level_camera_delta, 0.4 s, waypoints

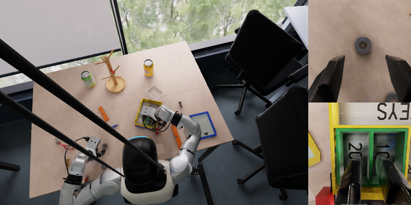R -34 985 394, -38 92 8, 24 2 97, 18. L -307 987 240, 22 83 52, 92 0 -39, 51. Camera 1041, -2 89 46, 100 2 0

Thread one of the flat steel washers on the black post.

R501474502500500500501 L508535521500500500499
